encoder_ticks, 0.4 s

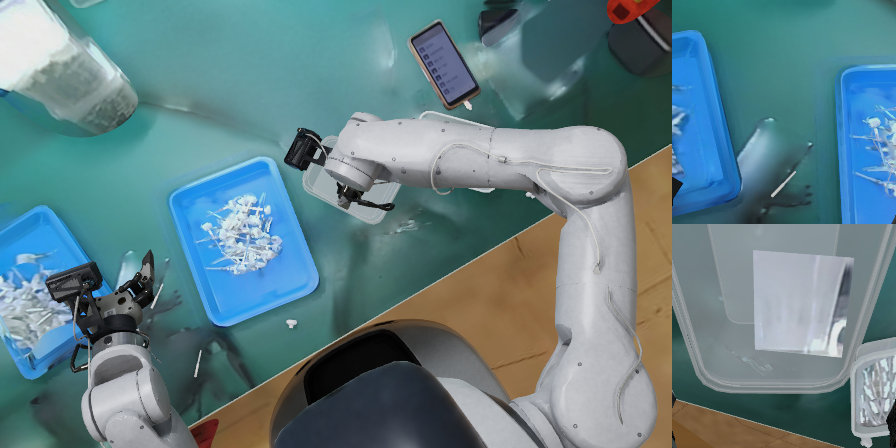R joints -2 -54 -17 -86 -3 18 67, 424 -178 102, 1 -2 -100, 59 -81 2, 120. L joints 89 -83 -94 -127 78 -6 -63, 462 252 263, 83 -10 -55, -13 -99 -1, 121. Camera 260 -40 1360, 8 -5 -100, -48 -88 0
2030,1432,1853,1069,2017,2255,2809,120,3057,1099,979,599,2933,1981,1331,121

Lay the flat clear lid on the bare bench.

2022,1414,1860,1094,2027,2244,2808,120,3057,1099,979,599,2933,1981,1331,121
